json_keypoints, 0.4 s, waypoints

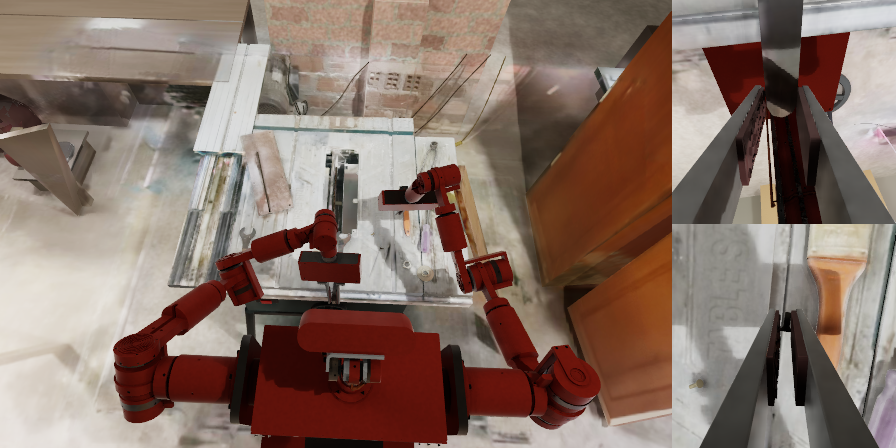R 567 -158 52, 28 6 -96, 9 -100 -4, 6. L 272 36 39, -35 -9 -93, -6 -99 12, 18. Camera -89 27 1156, 48 1 -88, 4 -100 1
{"right": {"points": [533.5, -165.3, 167.0, 566.2, -144.9, 52.6, 568.6, -170.9, 51.6]}, "left": {"points": [314.5, 47.7, 150.8, 271.0, 17.4, 41.4, 273.4, 55.3, 36.7]}}

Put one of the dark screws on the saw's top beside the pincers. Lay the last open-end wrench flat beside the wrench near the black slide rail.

{"right": {"points": [618.1, -180.7, 139.8, 695.9, -163.4, 49.5, 697.4, -183.3, 49.2]}, "left": {"points": [309.6, 176.4, 151.7, 267.0, 153.9, 41.3, 268.0, 175.0, 38.7]}}
